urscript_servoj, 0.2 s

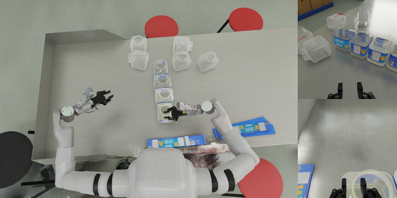R joints 21 47 -37 -96 26 9 62, 353 -68 137, -1 89 -46, 100 2 0, 26. L joints -3 53 -6 -95 -34 23 -60, 468 269 227, 54 -75 -37, -81 -58 0, 27. Camera 80 37 1279, 32 0 -95, -4 -100 -1
servoj([0.3677, 0.8193, -0.6543, -1.6811, 0.4578, 0.1487, 1.0865]) # right
rq_move(161) # right
servoj([-0.0480, 0.9330, -0.1077, -1.6655, -0.6014, 0.4076, -1.0390]) # left
rq_move(158) # left

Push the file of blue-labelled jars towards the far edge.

servoj([0.3639, 0.8204, -0.6530, -1.6843, 0.4626, 0.1520, 1.0769]) # right
rq_move(155) # right
rq_move(155) # left
